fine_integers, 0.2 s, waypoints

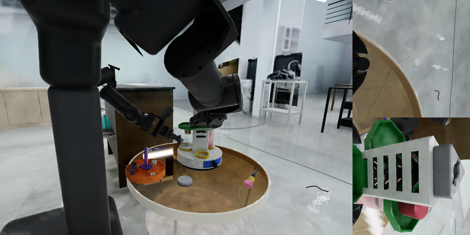R 436 -86 182, 33 79 -52, 92 -39 -1, 77. L 465 174 32, 81 10 -57, 12 -99 0, 23. Camera -2 -698 377, 44 87 -21, 89 -45 1
43623,-8570,18204,-19576,-12941,-10922,7729,46458,17416,3195,-27325,-1555,-14240,2319

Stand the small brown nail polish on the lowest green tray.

43701,-8182,18832,-20448,-13651,-9840,6248,46544,17365,3313,-27319,-1554,-14257,1059
